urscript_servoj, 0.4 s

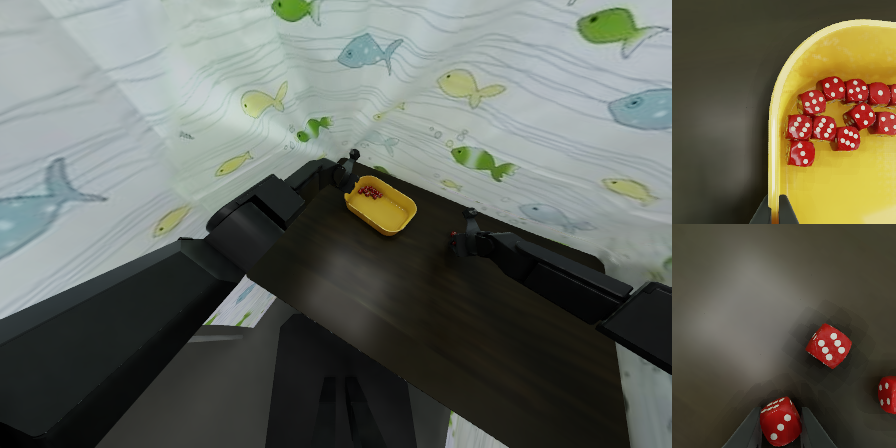R joints -10 55 45 -91 -61 -21 37, 474 -376 19, 42 3 -91, 8 -100 1, 18. L joints 47 2 -45 33 37 -19 -42, 696 -42 50, 32 -49 -81, -66 -73 18, 3. Torso joints 40. Base. Camera 217 24 598, 50 -1 -87, 0 -100 0
servoj([-0.1666, 0.9573, 0.7877, -1.5902, -1.0573, -0.3668, 0.6409]) # right
rq_move(210) # right
servoj([0.8181, 0.0321, -0.7819, 0.5805, 0.6408, -0.3308, -0.7252]) # left
rq_move(248) # left
set_torso([0.040])
set_base([0.000, 0.000, 0.0000])

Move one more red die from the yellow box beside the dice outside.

servoj([-0.1648, 0.9572, 0.7879, -1.5902, -1.0573, -0.3668, 0.6409]) # right
rq_move(176) # right
servoj([0.8181, 0.0321, -0.7819, 0.5805, 0.6408, -0.3308, -0.7237]) # left
rq_move(185) # left
set_base([0.000, 0.000, 0.0005])
